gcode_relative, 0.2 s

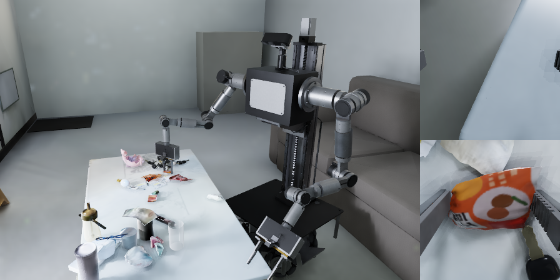R 401 -562 13, 0 1 -100, 30 -95 -1, 54. L 585 382 33, 73 -1 -69, 2 -100 4, 92. Base. Camera 1289 992 862, -58 -74 -34, -79 62 0

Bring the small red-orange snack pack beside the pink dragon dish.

T1 G91 G1 X-0.1 Y0.0 Z-0.3 A0.0 B0.0 C0.0 S49.3
